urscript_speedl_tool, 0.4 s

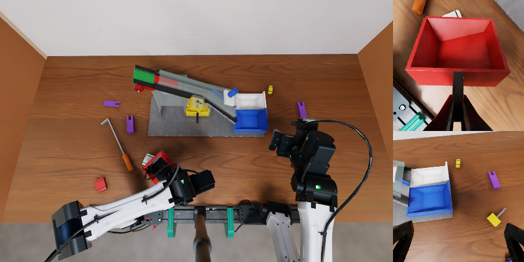R 305 655 209, 14 65 75, 98 0 -18, 96. L -105 749 79, -30 90 31, 71 -1 70, 10. Camera 891, -1 95 32, 100 1 0

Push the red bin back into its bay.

speedl(in_tool([0.000, 0.000, 0.000, 0.00, 0.00, 0.00]), a=5) # right
rq_move(0) # right
speedl(in_tool([0.059, 0.056, 0.004, -0.24, 0.21, 0.24]), a=5) # left
rq_move(255) # left
